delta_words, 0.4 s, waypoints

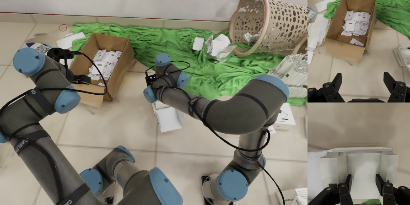R 49 939 634, 0 100 0, -22 0 98, 54. L -333 624 486, 1 88 47, 100 -2 0, 88. Camera 1048, 0 85 53, 100 0 0

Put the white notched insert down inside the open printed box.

R down 11 tipaway 0 open 34
